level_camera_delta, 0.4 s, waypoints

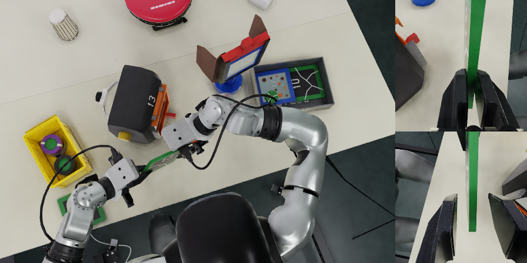R -48 781 147, -57 74 -35, -52 1 86, 30. L -120 815 103, 70 57 43, 52 0 -85, 7. Camera 955, 0 97 24, 100 0 0

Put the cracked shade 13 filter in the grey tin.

R494512495501500500501 L500500500500500500493
